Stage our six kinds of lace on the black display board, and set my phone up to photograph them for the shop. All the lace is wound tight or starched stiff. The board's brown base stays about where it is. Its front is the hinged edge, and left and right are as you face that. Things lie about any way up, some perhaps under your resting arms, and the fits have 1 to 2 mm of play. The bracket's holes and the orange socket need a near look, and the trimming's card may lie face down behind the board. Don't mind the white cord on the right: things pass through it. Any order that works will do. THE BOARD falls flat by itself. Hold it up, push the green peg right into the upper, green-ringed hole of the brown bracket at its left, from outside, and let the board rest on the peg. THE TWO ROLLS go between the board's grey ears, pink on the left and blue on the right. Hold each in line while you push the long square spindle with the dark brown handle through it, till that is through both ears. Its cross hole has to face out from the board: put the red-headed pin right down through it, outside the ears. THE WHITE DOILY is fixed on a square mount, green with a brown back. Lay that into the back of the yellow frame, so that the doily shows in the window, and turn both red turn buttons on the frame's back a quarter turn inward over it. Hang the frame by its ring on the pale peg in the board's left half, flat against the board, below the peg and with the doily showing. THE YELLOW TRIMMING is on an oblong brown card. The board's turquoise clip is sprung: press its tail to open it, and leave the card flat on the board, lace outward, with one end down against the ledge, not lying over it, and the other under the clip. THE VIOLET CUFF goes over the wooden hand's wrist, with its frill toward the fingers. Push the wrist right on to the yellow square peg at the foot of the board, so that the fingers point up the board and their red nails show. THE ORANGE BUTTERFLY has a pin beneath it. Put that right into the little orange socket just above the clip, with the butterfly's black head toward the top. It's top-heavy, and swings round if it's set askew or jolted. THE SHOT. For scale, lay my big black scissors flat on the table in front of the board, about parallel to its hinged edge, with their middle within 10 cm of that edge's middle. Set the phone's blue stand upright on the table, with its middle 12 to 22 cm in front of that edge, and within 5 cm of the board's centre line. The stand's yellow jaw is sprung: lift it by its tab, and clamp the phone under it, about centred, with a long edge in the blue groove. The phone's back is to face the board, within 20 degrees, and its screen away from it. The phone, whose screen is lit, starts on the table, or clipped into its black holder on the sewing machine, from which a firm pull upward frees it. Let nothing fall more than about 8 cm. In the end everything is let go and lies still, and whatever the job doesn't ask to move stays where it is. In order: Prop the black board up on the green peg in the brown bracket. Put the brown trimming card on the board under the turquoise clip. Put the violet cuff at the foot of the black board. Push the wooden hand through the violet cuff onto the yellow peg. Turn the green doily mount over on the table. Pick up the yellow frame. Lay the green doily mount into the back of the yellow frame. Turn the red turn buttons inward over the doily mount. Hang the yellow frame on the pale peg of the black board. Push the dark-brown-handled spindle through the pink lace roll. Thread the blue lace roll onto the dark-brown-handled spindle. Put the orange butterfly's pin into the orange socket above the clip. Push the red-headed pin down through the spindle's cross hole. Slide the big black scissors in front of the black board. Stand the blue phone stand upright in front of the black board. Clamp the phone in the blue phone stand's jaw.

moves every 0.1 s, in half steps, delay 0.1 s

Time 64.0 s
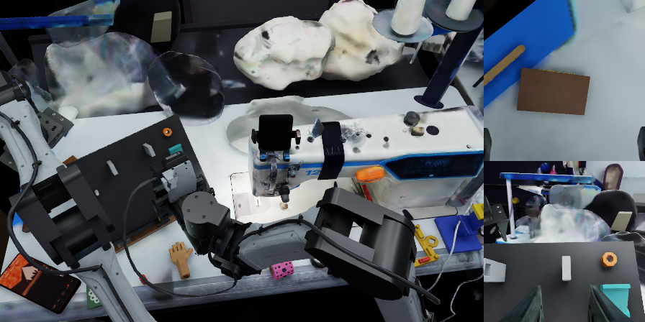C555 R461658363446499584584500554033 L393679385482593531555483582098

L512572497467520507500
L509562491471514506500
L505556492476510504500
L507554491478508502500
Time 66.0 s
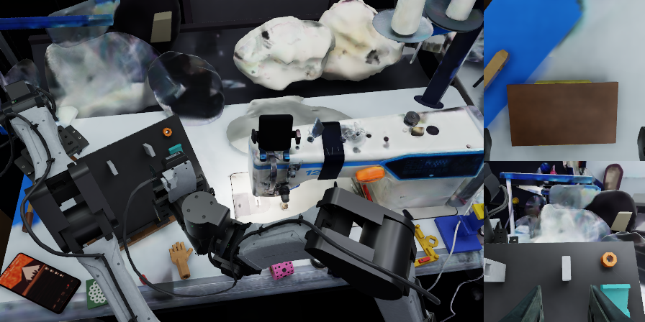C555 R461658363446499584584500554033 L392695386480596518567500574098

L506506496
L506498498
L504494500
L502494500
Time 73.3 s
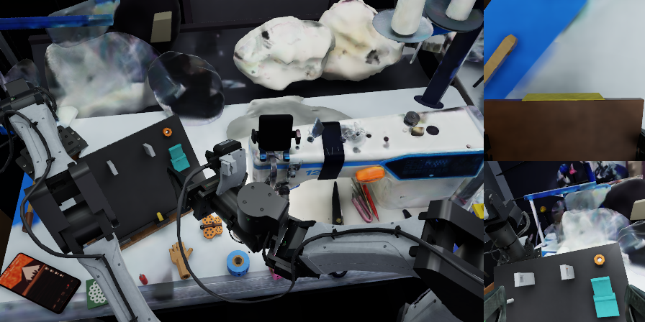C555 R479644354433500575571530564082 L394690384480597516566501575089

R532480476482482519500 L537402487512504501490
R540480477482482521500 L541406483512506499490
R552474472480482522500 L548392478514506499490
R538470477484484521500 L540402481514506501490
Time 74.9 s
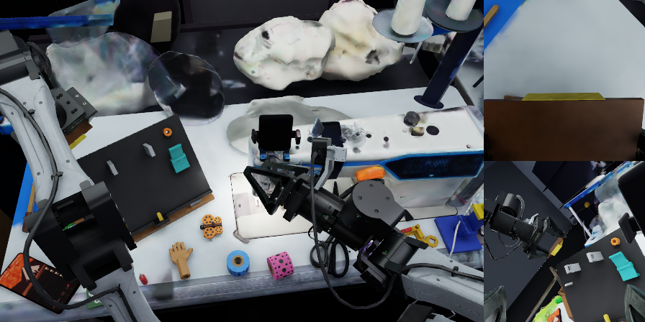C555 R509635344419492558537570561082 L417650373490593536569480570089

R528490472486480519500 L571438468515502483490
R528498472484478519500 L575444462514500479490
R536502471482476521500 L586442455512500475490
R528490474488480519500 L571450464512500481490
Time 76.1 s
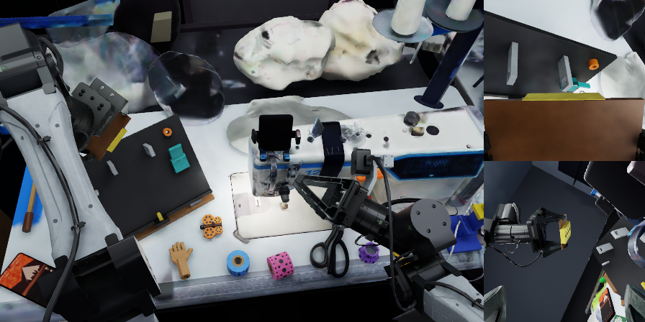C555 R524636338413481545505588547082 L445631360516587547559453566089

R501482488499490512500 L584466458507500468490
R499478488503492508500 L590468459505500466490
R499478490507496507500 L600470458503502462490
R494482494506496504500 L606470458501502456490
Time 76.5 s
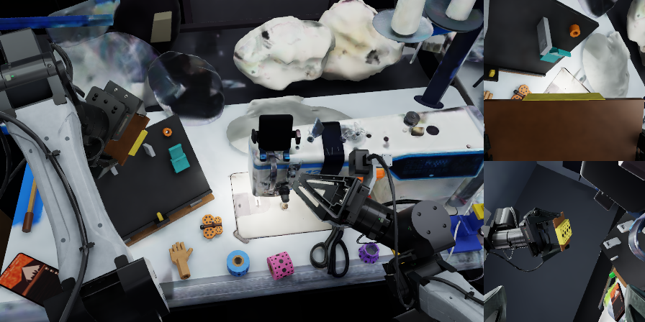C555 R524636338412479542499590543082 L456628355527583548552445565089

R492484497506498504500 L608474458500502454490
R494484500506498504500 L595478463499500456490
R492480499508500505500 L597480466498502454490
R494476500508500505500 L599482470496500452490
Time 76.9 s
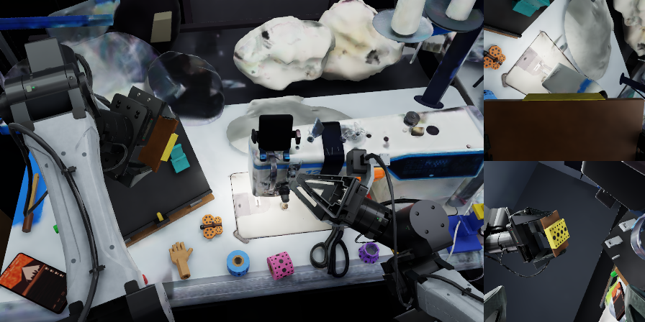C555 R523637338411479541498590543082 L470626350543577546541437566089

R494474500508502505500 L582482476499502460490
R498474502508502505500 L586482481498502456490
R500474502508504505500 L588484483496502452490
R502474502508504505500 L571486486497502462490
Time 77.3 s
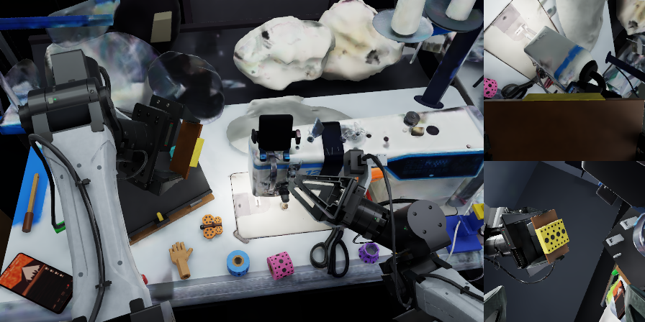C555 R522637338411478540497590543082 L482626347558570542529434570089

R502474502508504505500 L573486486495504459490
R502474502508502505500 L577486488494504455490
R500474500508502503500 L589496485486508449490
R500478500508502503500 L591498487484508445490
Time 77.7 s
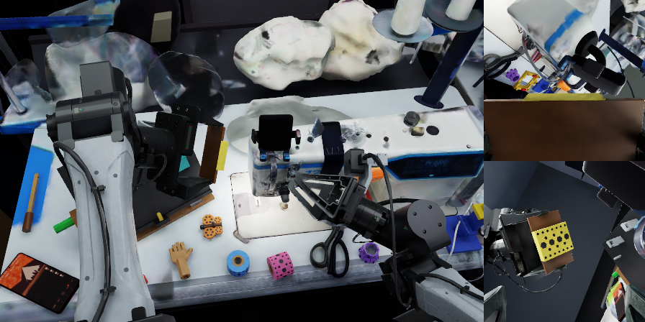C555 R522636338412478541497590543082 L492628346570561536518436575089

R500486498 L583494491482508444490
L575490490484508449490
L557482490491508459490
L547480486493508463490
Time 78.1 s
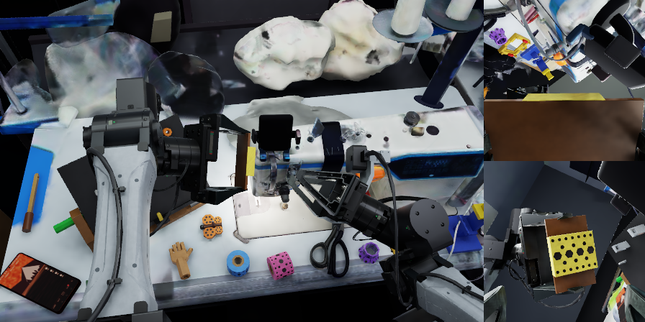C555 R522633338412475541496589546082 L504632345584548526506443582089

L542480481493508465490
L538484479491508467490
L534482477492508471490
L528480480496508476490
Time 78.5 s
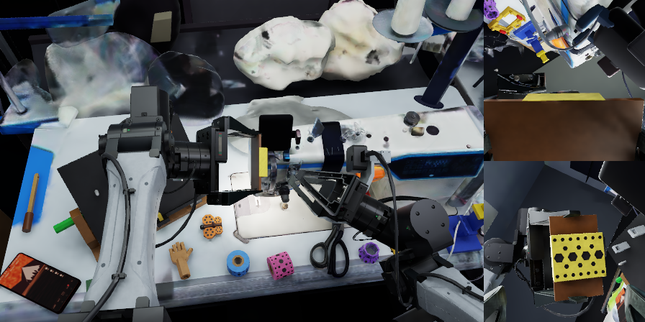C555 R523633338412475541497588546082 L509633345590539522501449586089

R500504502 L526480482498508480490
R500504502 L525482484498508480490
R500504502 L525486484498508480490
R500504502 L525488486496508480490
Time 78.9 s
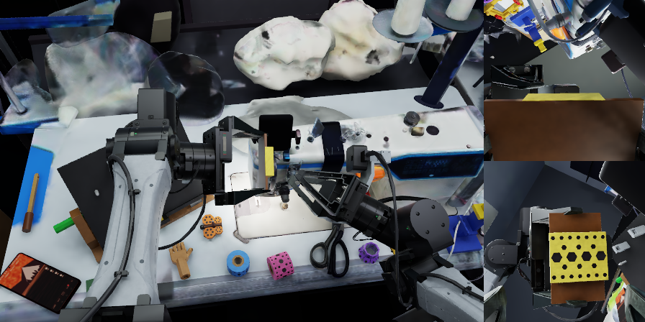C555 R523633338412475541497588547082 L512633345592533519499452588089

L519486485499508484490
R500504502 L513482485501506488490
L509484485503506490490
L509486485503504490490
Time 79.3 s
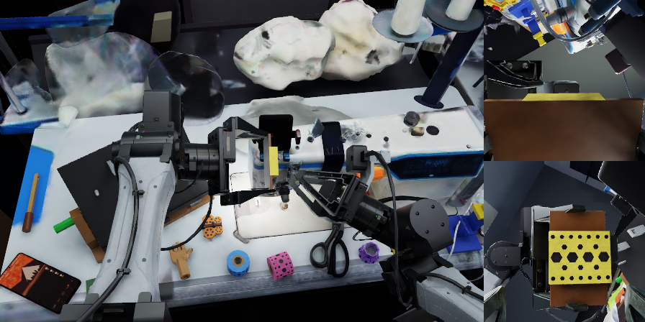C555 R522633338412475541497589546082 L514633345594530517498454589088

L509486485503504490490
L507486483503504492490
L507486485503504492490
L505486488502504494490
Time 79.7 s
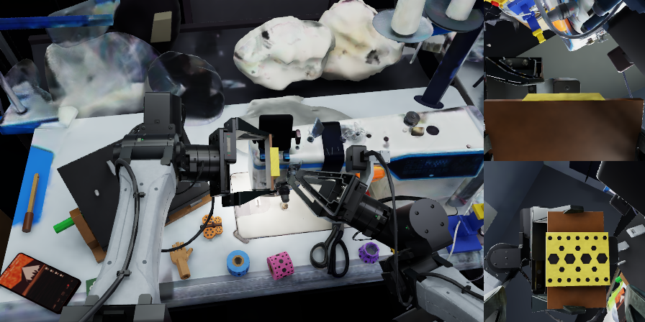C555 R522633339412475541497589546082 L514632344595528517498454589089

L503494492
hold
hold
hold
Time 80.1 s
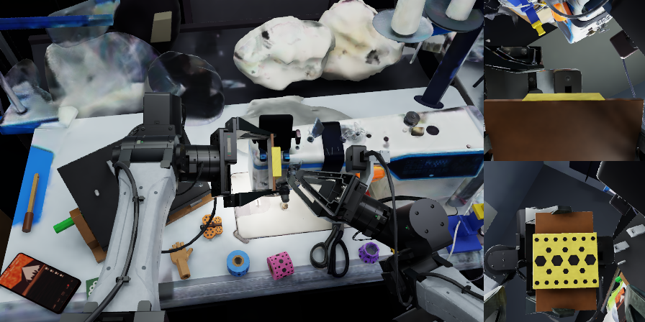C555 R522633338412476541497589546082 L515631343595525516498453588089

L498504500
L498504500
L498504500
hold
hold
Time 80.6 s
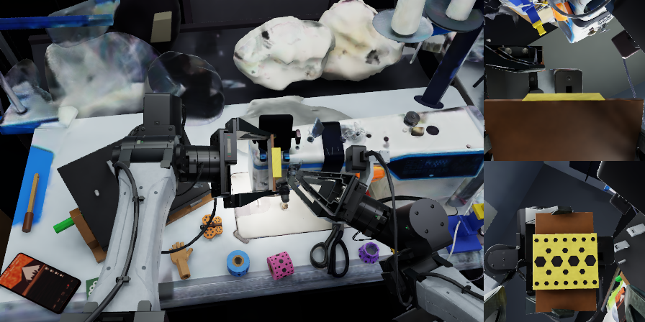C555 R522633338412476541497589546082 L515631343595525515498453588089

hold
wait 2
R492496503
R483494509
R477490512500500502500
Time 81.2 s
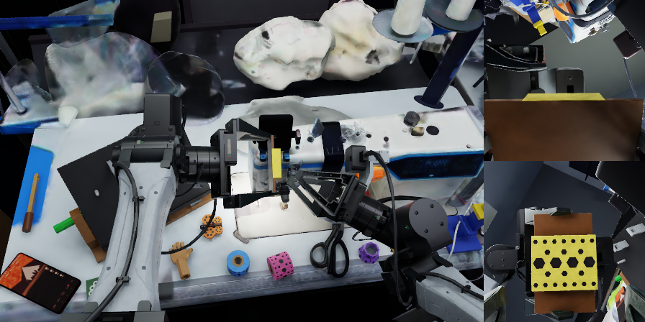C555 R522634339412476540497589545082 L515631342595526515498453589089

R475482514
R479478514506504504500
R483476515507506507500
R487478515510508505500
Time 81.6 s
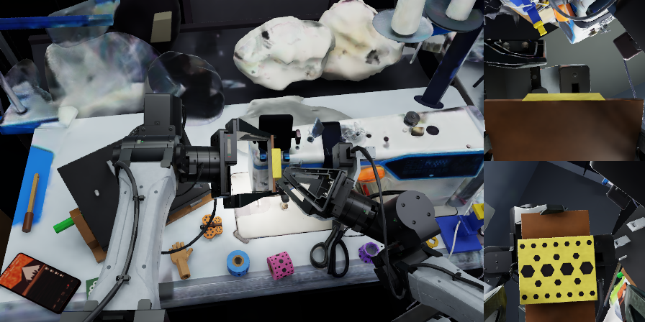C555 R517634340411478539496591542082 L515631343595526515498454589089

R489478513510508505500
R489476513510506505500
R487476513508506505500
R491480509508506505500
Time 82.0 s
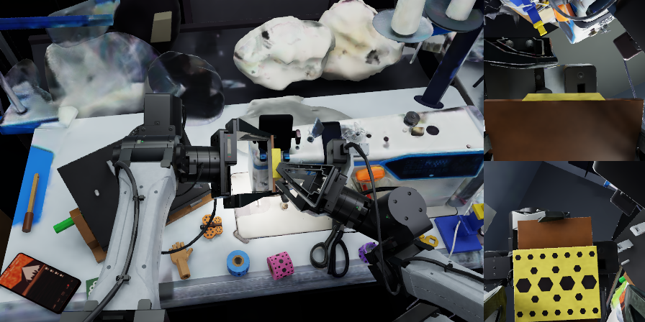C555 R515634342411476539495590543082 L515631343595526515498454589089

R496482506508506503500
R500484504508506503500
R500486504508504503500
R500486504506504502500
